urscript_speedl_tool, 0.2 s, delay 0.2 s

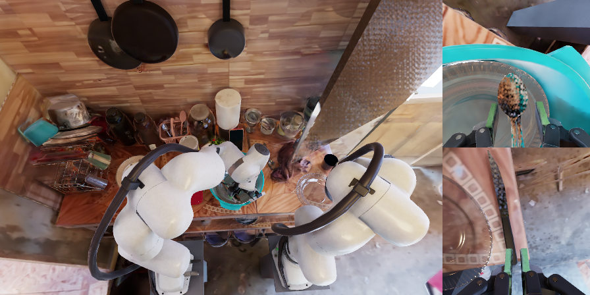R 621 1121 375, 2 100 1, 100 -2 -9, 13. L 38 1100 360, -30 93 -22, -75 -37 -55, 49. Camera 1210, -2 87 49, 100 2 0

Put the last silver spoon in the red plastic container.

speedl(in_tool([0.010, 0.025, -0.119, 0.03, 0.00, 0.40]), a=5) # right
rq_move(232) # right
speedl(in_tool([0.000, 0.001, -0.003, 0.00, 0.00, 0.00]), a=5) # left
rq_move(117) # left
